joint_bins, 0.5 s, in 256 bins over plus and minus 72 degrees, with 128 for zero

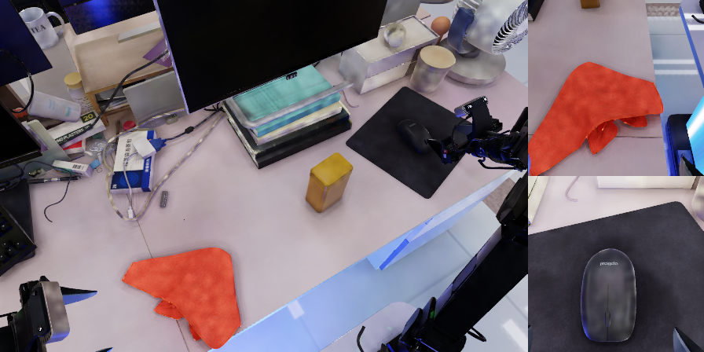R joints -65 115 79 -19 -49 -47, 321 -669 91, 81 1 -58, -1 -100 -2, 86. L joints -3 89 77 -71 54 85, 283 152 204, -2 -82 -57, -100 2 1, 87. Camera 82 -22 764, 45 -26 -85, -50 -87 0

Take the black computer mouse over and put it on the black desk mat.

done
